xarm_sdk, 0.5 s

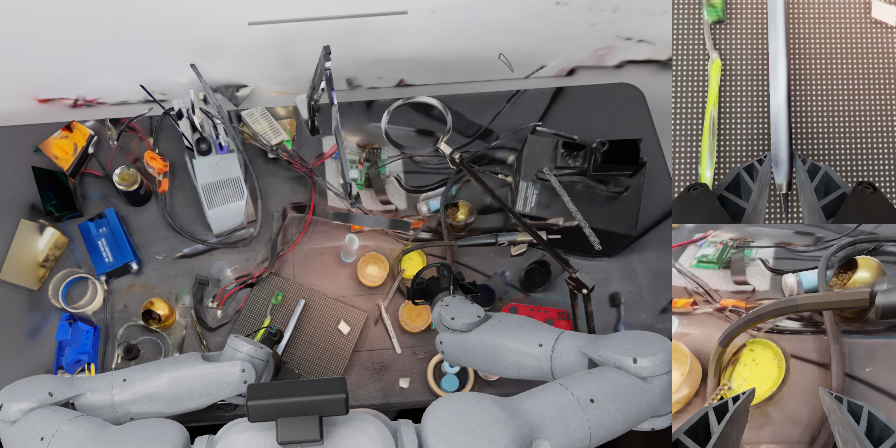R 384 -269 56, 71 0 -71, 1 -100 0, 45. L 215 77 46, 21 -12 -97, -47 -88 1, 16. Camera -28 -36 1335, 39 -3 -92, -8 -100 0
right.set_servo_cartesian([384.5, -268.8, 56.1, 179.9, -44.9, 0.4])
right.set_gripper_position(490)
left.set_servo_cartesian([214.5, 76.9, 45.6, 179.3, -14.1, -27.8])
left.set_gripper_position(173)

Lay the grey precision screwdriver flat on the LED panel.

right.set_servo_cartesian([391.7, -268.5, 50.1, 179.8, -44.9, 0.9])
right.set_gripper_position(496)
left.set_servo_cartesian([212.9, 75.5, 34.9, 179.1, -14.1, -27.7])
left.set_gripper_position(0)
